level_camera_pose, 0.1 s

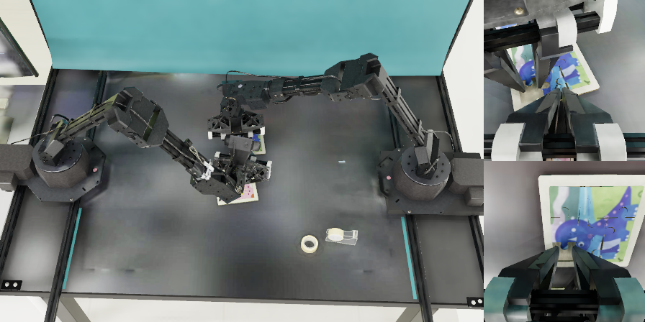R -8 1239 889, 2 100 -1, 100 -2 9, 14. L 23 1238 858, 22 42 88, 97 -3 -23, 0. Camera 1254, 0 83 56, 100 0 0
R498810472502600499600498509014 L506810465522542588597497477000

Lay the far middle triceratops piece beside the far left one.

R498810473501600499600499509013 L504812464520544587598500478000
